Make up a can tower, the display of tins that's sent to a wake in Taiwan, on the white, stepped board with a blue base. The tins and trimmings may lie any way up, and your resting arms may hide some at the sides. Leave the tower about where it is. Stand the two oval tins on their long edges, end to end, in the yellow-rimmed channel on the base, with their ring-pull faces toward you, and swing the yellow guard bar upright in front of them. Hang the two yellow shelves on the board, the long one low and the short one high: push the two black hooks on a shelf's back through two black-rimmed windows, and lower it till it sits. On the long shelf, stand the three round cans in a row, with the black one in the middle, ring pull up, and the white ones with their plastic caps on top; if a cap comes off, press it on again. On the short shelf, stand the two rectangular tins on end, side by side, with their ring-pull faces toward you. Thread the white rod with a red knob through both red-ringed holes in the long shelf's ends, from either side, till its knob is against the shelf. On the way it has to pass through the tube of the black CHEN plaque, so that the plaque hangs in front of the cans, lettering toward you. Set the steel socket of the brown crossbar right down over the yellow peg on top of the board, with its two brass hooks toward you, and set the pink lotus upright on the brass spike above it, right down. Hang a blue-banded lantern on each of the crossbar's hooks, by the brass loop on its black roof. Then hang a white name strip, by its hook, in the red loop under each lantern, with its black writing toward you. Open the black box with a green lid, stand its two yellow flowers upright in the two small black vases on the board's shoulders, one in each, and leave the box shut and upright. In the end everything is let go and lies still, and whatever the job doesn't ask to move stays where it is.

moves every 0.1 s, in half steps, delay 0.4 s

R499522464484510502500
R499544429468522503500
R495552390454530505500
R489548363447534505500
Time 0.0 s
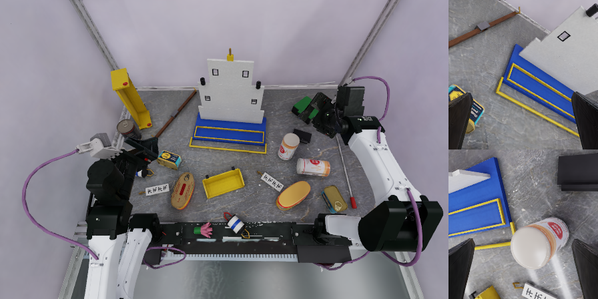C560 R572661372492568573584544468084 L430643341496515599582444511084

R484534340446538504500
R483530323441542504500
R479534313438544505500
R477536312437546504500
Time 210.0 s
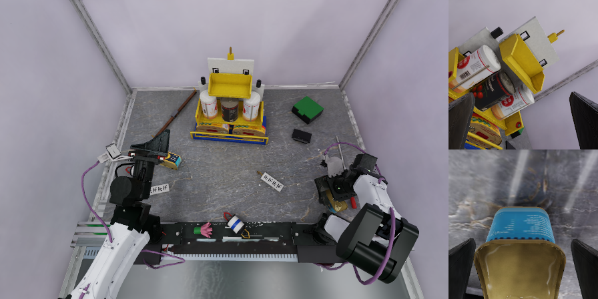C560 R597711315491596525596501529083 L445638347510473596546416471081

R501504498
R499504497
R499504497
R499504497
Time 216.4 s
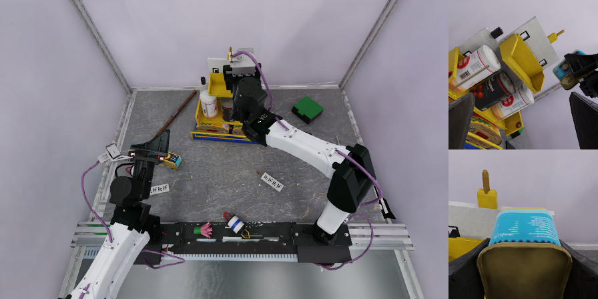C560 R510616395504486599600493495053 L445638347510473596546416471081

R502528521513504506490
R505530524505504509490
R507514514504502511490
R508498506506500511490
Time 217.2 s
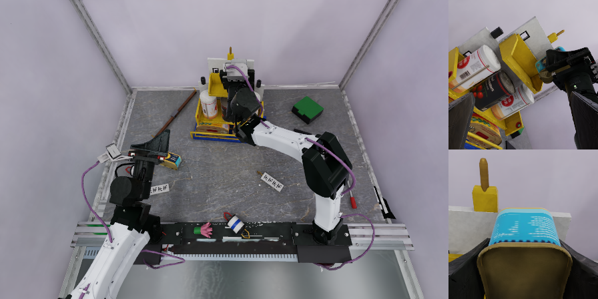C560 R509625404509475596599492488053 L445638347510473596546416471081

R502482495508500512490
R502484495508500510490
R502486495507500508490
R502490496505500504490
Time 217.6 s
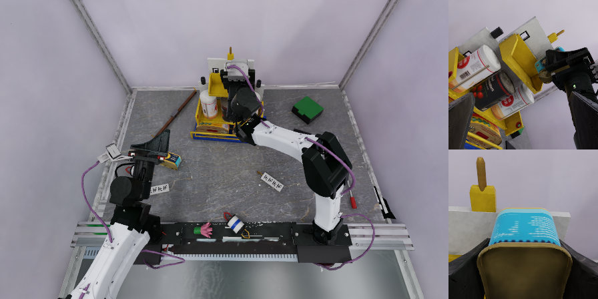C560 R509625404509475596599493489053 L445638347510473596546416471081

hold
hold
R498504499
R500504500
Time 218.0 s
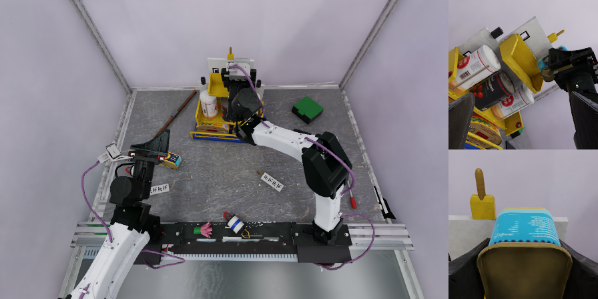C560 R509623404510472595599498489053 L445638347510473596546416471081

R500504500
R500504500
R498504499
R498504499
R500504500
R502504501
R502518505
R500530509500498500490
R499540513
R499544517
R499540522
R500538524
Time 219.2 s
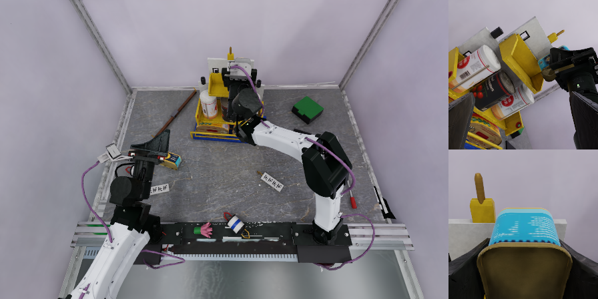C560 R509623404510471595599499489053 L445638347510473596546416471081

R498526519
R497514512
R495508506
R495506506
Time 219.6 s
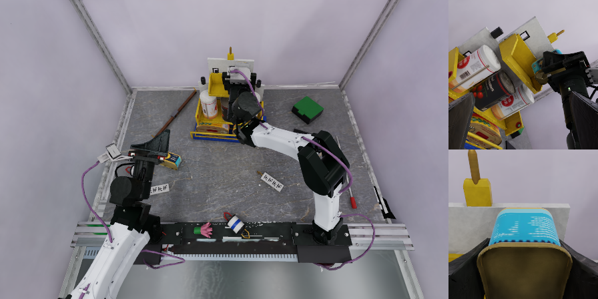C560 R510628405511472595599498488053 L445638347510473596546416471081

R495506506
R495508506
R495508506
R498508505
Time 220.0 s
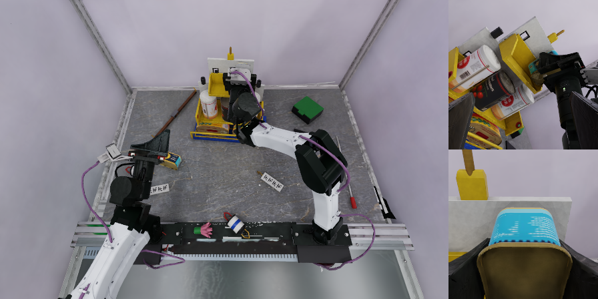C560 R510630406511472595599498488053 L445638347510473596546416471081

R498506504
hold
hold
hold
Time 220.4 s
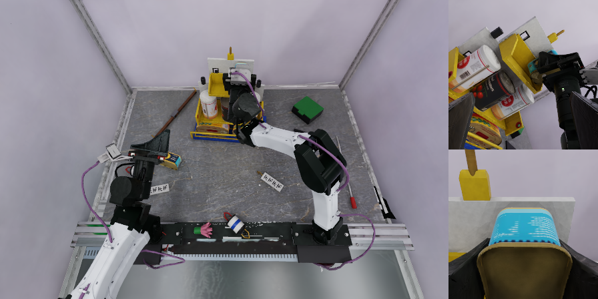C560 R509630407510471595599499489053 L445638347510473596546416471081

R504506500
R507514499501502503490
R506522501497502501490
R504526502495502498490
R502520501495502498490
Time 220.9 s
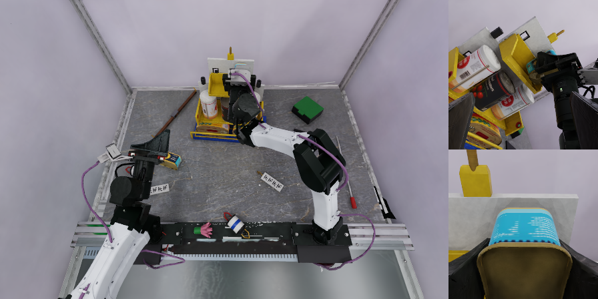C560 R509631407509471595599499490053 L445638347510473596546416471081

R502512501
R502512501
R502512501
R502512501
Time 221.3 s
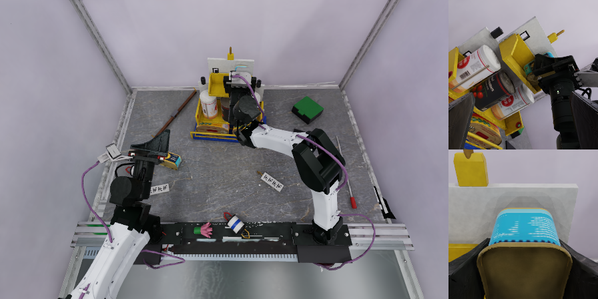C560 R510633407509472595599499490053 L445638347510473596546416471081

R502512501
R502512501
R502512501
R502512501
R502512501
R502512501
R502512501
R502512501
R503492497502500501524
R504470495506500505524
R506474472504504502523
R508474449502508501500
R506470428502508501500
R501458415504506502500
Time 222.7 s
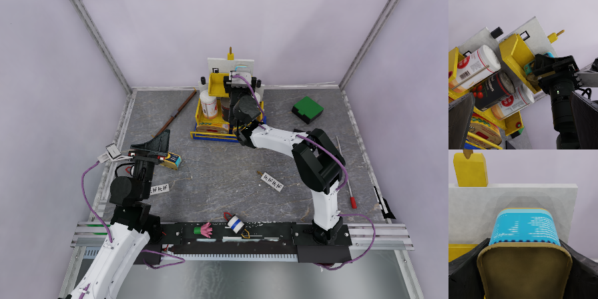C560 R510633407510472595599499490063 L445638347510473596546416471081

R492446426508498506500
R491446441510494507500
R497452463509496509500
R500460476508498506500
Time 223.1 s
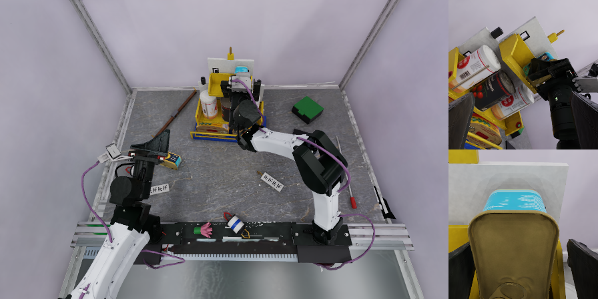C560 R511637402512475596599496487075 L445638347510473596546416471081

R499462482508498506500
R497462483508498506500
R497460483508498506500
R497460483508498506500
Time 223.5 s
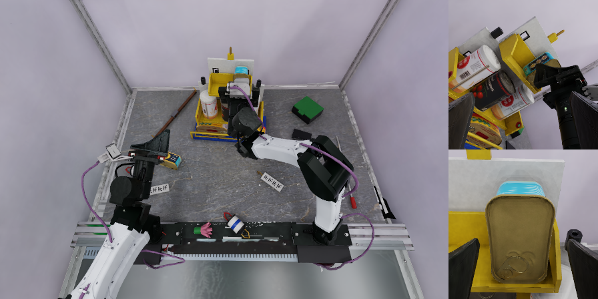C560 R509635396511475596599497488075 L445638347510473596546416471081

R498460484508498506500
R501466487507498503500
R504476495
R502492501
R498504504
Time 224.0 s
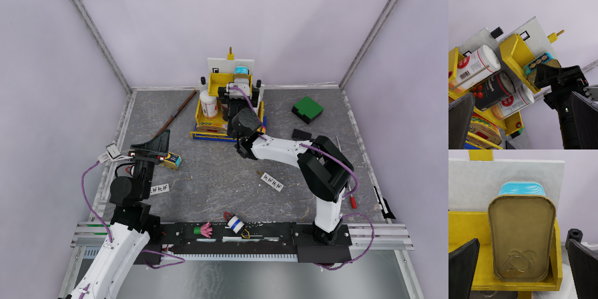C560 R509634395510474596599498489075 L445638347510473596546416471081

R496508505
R496508505
R496508505
R496508505
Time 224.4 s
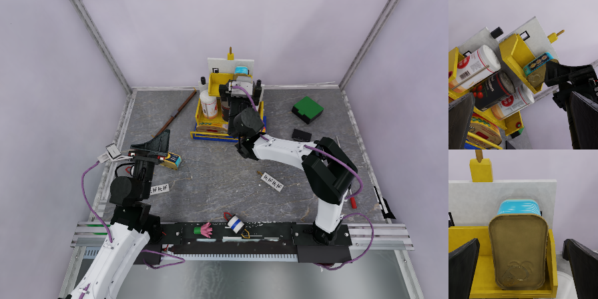C560 R510629393511471595599500489075 L445638347510473596546416471081

R496508505
R496506505
R496506505
R497506503
R472532494491484496491 L502506495498508499500
R446556484484470493491 L506510487495516498500
R429584464475458487493 L502508481495520498500
R421598441470450484500 L496510479495522498500
R419602413467444485500 L495508478494522499500
R419598398466442489500 L492506474496524500500
